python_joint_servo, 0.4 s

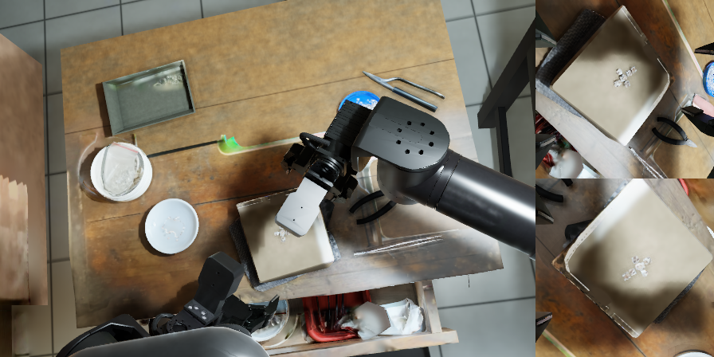R joints -32 -42 60 -105 32 0 74, 374 -88 75, 0 27 -96, 64 74 21, 80. L joints 25 26 -31 -147 18 78 6, 216 35 72, 38 -43 -82, -67 -74 8, 79. Camera 162 -133 991, 24 13 -96, -14 -98 -16
right.servo_j([-0.552, -0.726, 1.054, -1.829, 0.552, 0.000, 1.291])
right.gripper.move(0.080)
left.servo_j([0.441, 0.447, -0.533, -2.564, 0.317, 1.360, 0.110])
left.gripper.move(0.079)

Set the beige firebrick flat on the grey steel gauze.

finish()
